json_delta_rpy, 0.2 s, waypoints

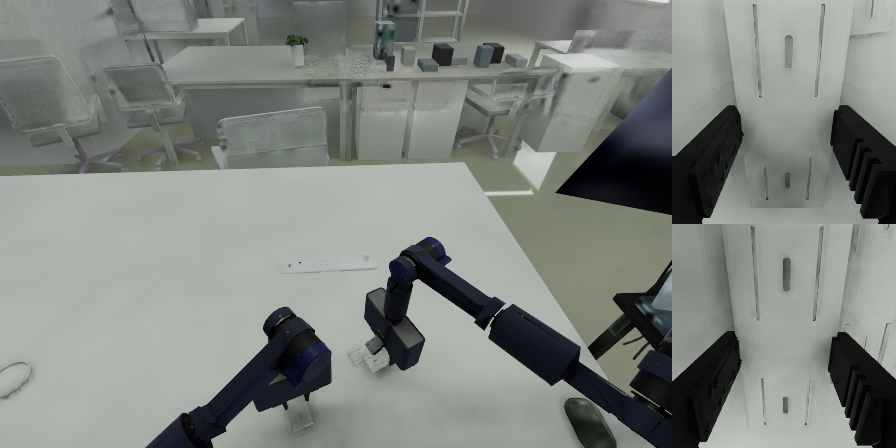R 632 -110 30, -1 1 -100, 88 48 0, 38. L 528 91 32, 1 1 -100, 37 -93 0, 38. Base. Camera 253 1 742, 76 1 -64, 1 -100 -1

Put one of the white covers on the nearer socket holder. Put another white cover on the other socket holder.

{"right": {"position": {"x": 2.1, "y": 4.6, "z": 0.1}, "rotation": {"roll": 0.0, "pitch": 0.0, "yaw": -0.1}, "grip": 0.31}, "left": {"position": {"x": 8.6, "y": 1.3, "z": 2.8}, "rotation": {"roll": 0.0, "pitch": -0.2, "yaw": 0.6}, "grip": 0.30}, "base": {"forward": -0.2, "left": -0.1, "turn_left": 0.0}}
